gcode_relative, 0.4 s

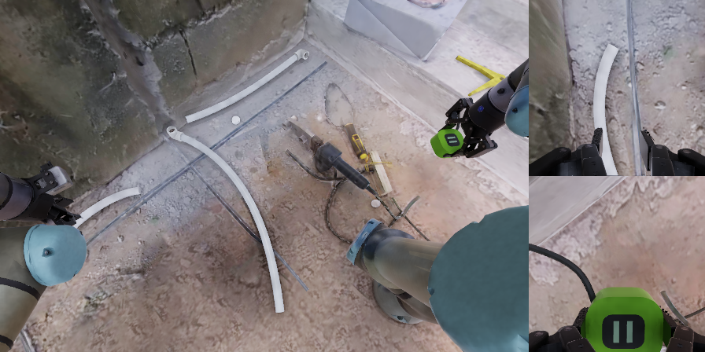R 309 -583 183, 0 0 -100, -97 22 0, 71. L 455 394 167, 16 7 -98, -93 -31 -18, 41. Camera 153 -3 752, 37 -13 -92, -33 -94 0

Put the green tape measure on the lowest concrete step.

T1 G91 G1 X-9.9 Y-102.5 Z54.4 A0.0 B0.0 C0.0 S30.6
T2 G91 G1 X0.0 Y0.0 Z0.0 A0.0 B0.0 C0.0 S41.1
